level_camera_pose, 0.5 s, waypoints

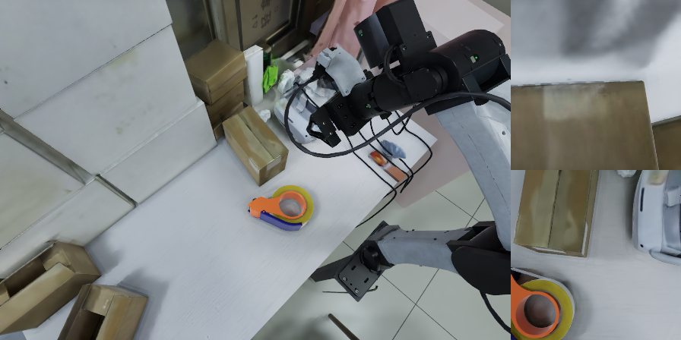R 141 441 314, -34 87 35, 73 1 69, 98. L -366 688 -200, 5 74 67, -99 -7 15, 98. Camera 750, 0 91 41, 100 0 0
R535610328466587535573501569098 L409672200505574567401493515098

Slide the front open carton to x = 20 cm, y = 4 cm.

L411673201507571570400501510098
